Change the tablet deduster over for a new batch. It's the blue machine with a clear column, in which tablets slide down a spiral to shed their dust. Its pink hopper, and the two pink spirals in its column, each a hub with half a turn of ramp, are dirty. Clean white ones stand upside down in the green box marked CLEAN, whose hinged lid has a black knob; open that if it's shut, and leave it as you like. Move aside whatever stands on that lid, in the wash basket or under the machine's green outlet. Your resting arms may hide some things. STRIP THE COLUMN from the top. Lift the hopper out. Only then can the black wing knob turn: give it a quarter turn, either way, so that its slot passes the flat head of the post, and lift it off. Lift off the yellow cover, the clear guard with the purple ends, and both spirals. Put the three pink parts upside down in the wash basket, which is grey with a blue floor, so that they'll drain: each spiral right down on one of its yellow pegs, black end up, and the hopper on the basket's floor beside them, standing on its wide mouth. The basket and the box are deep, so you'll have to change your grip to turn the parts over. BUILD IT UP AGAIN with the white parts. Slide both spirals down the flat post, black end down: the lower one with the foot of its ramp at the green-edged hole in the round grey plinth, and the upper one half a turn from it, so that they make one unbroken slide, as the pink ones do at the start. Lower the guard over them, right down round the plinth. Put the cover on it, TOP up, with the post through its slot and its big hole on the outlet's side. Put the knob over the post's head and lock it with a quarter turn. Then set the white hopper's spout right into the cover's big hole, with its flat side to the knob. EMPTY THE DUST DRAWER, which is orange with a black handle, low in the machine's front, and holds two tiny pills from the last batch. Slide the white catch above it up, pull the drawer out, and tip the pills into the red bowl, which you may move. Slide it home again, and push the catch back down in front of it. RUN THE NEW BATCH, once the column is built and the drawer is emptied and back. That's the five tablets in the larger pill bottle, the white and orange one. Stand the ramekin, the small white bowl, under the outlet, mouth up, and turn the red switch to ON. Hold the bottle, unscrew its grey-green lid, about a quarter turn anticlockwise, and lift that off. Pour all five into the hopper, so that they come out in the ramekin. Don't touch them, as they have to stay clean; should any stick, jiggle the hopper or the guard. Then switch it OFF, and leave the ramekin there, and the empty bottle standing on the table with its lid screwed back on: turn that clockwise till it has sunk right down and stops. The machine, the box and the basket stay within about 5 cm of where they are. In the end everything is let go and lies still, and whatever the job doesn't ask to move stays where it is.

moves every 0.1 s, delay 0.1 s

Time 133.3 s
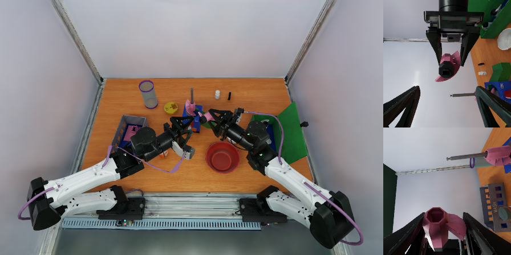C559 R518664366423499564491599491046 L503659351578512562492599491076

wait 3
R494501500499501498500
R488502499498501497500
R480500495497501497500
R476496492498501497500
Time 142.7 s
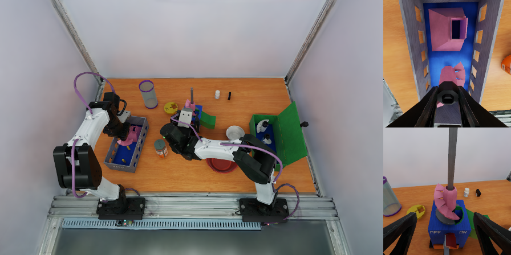C559 R497694387516520597599500484074 L423712367499600509599503483027

L499500497
hold
hold
hold
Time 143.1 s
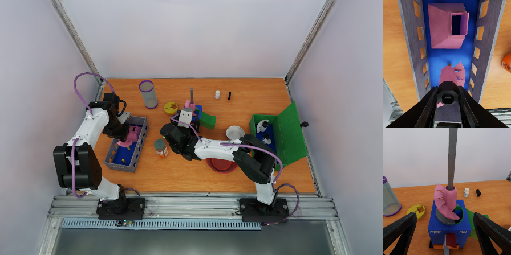C559 R497694387516520597599500484074 L422712366499600508599502484027

hold
R500501511 L501499501
R500503522501498501500 L502499501
R500506532 L502499501
R502509541 L502499501
R503511542
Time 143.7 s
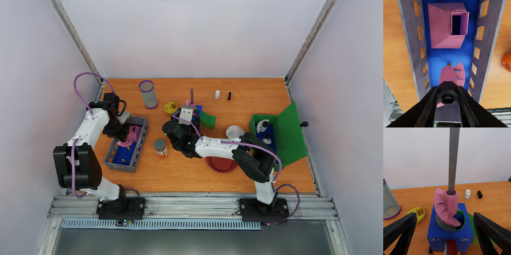C559 R498694392516520597599500484074 L422712366499600507599502484027

R502509540500498501500
R498503527
R495500516501497502500
R494498507501497502500
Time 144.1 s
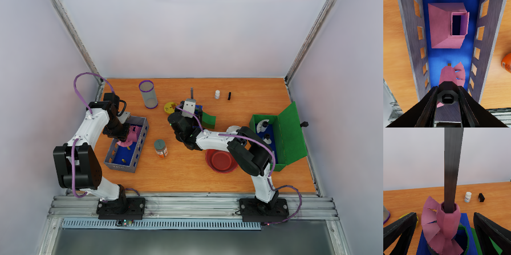C559 R501698402517521596599499483074 L422712366499600507599502484027

R494499505
R495500504
R495500504
R496500504
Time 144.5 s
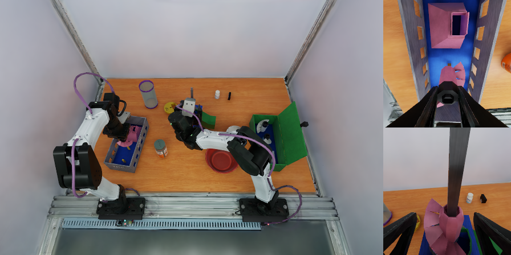C559 R500697402515520597599500485074 L423712366499600507599502484027

R498500503
R500500502
hold
hold
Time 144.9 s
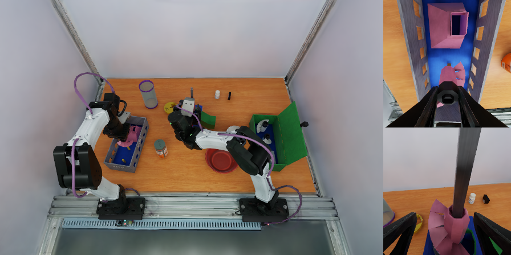C559 R499697403513520597599501486074 L423712366499600507599502484027

hold
R501500500500501500494 L499503500499500500500
R500500500500501500494 L499508500497500500500
R500500500500501500489 L499512500496500500500
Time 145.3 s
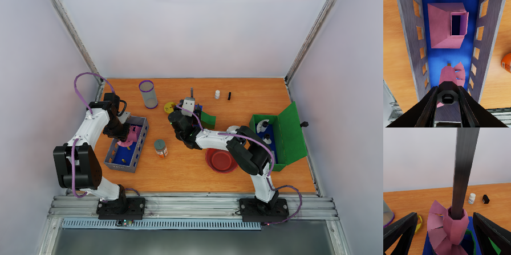C559 R499697403514520597599501486071 L423712366499600507599502484027

R500501499500500499489 L499515499494500500500
R501502499500500499489 L499515499494500500500
R501502499499501499489 L499515499494500500500
R501502499499501499489 L500510499496500500500
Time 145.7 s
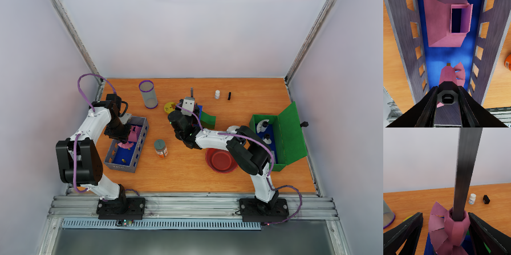C559 R499697403514520597599501486056 L423716366499600501599501484027

R501502499500500499489 L499506500
R501502499500500500489 L499502500
R499502499500499500489
R498502499499499500489
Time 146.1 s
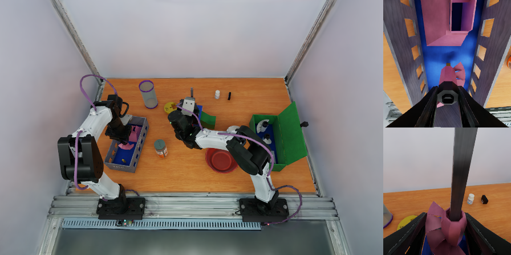C559 R500697403515520597599500484046 L423718365499600499599500484027

R498502499499499500494
R499501499500499500494
R499501499500499500494
R499501499500499500504
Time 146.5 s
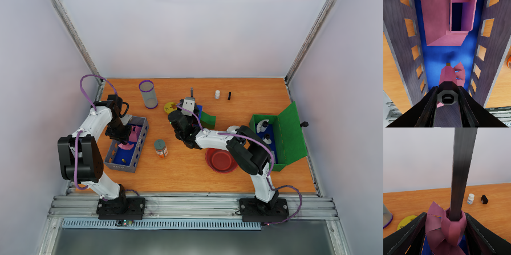C559 R500697403515520597599500484045 L423718365499600499599500484027

R499501499
R499501499
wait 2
R501497499501500502508 L500507502501500500508
R502492498503500504500 L501513504
R503483497502500503500 L501519503
R504475496 L500521502
R504465496 L500515501
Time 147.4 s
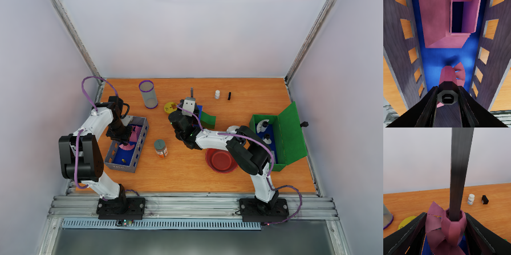C559 R500697403515519597599501485046 L423720366500600499599500484027

R505455496 L500508502
R505446497502501502500 L500503502
R505439498502502503500
R505436498503503503500
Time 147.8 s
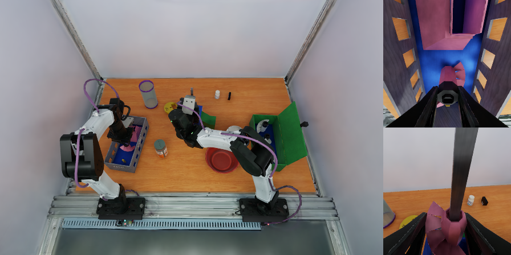C559 R500692403513521597599500487046 L423724366500600499599500484027

R506439497502503502500
R506442497502503502500
R506441497503502503500
R506437496504502504500
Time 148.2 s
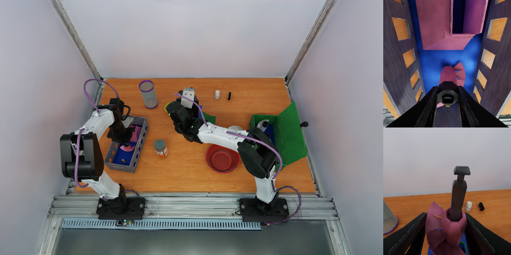C559 R499683403514522597599498486046 L423724366500600499599500484027

R507431496505502505500
R509423496506503505500
R510420495506503505500
R509425494505503505500
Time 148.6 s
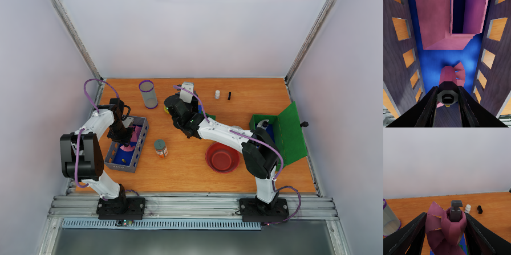C559 R499673404514522597599498486046 L423724366500600499599500484027

R509435494504502503500
R508440494504502504500
R507443494504501504500
R507452494504501504500
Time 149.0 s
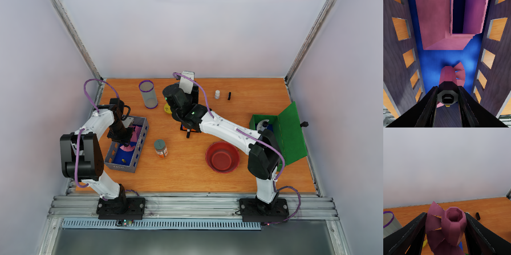C559 R499660404514520597599501486046 L423724366500600499599500484027

R507464494503501503500
R506476494502501502500
R506479494502501502500
R506479495502502502500
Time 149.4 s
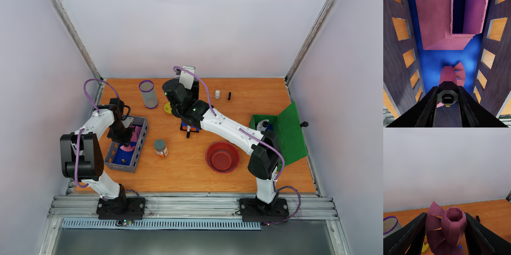C559 R499654404514520597599502486046 L423724366500600499599500484027

R507479495502502503500
R506481495502502503500
R506487495502502502500
R505493496
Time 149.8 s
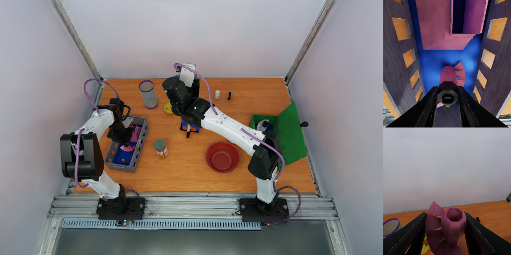C559 R499651404513519597599503486046 L423724366500600499599500484027

R505494497
R504496498
R503498499
hold
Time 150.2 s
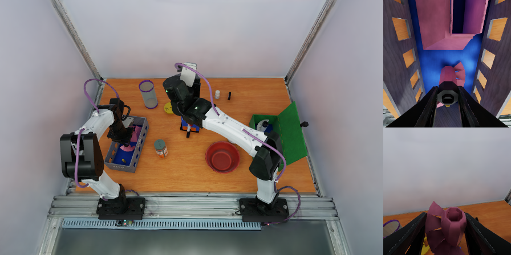C559 R500649403514518597599504485046 L423724366500600499599500484027

R500502500
R499502500
R499502501
R499502501
R499502501
R499502501
R499502501
R499502501
R499502500
R499502500
R499502501
R499502501
R497500489500499501504 L500501501500500500523
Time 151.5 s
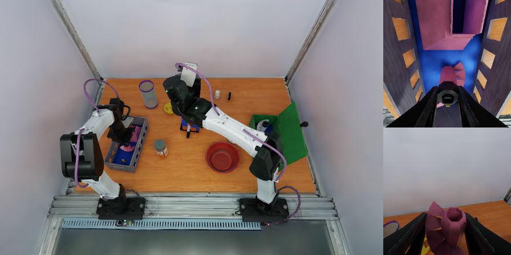C559 R501648403515518597599504484046 L423724366500600499599500484027

R495498478500499502500 L500501501500500500523
R501499469499495513500 L501500498499500500516
R510497465498491524500 L501498494
R525501475497488536500 L501485491497501500500
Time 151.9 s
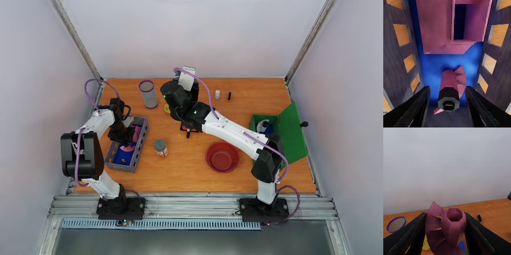C559 R499649397510519598599509488046 L423725367500600500599501484049

R531503487496484545500 L501473490496501500500
R528508494495482549500 L508451491501508501527
R524513499494481551500 L515432495508515501527
R513514494493479551500 L529431495517527502517
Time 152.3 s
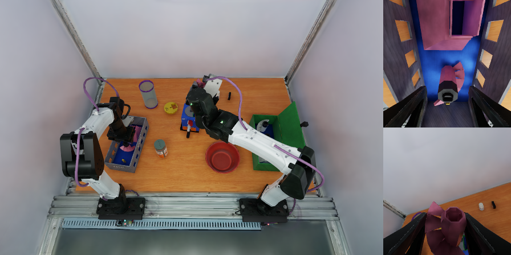C559 R512650390493523597589545497046 L424720367499600499598500483066

R505513489493476551500 L539438492523537503500
R501510482492474551500 L544451487525542504500
R499506478492473551500 L544462486525543505500
R496505472490472550500 L543467488526542506500
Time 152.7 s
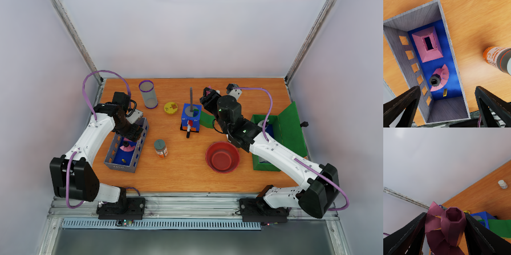C559 R519657386468522592560580502046 L436703366502597523588509453075

R492503467490471549500 L543466494528542506500
R487504460489469546500 L545464496531542507500
R484506455488468544500 L545462497533541506500
R484505459489472535500 L547461497535540506500
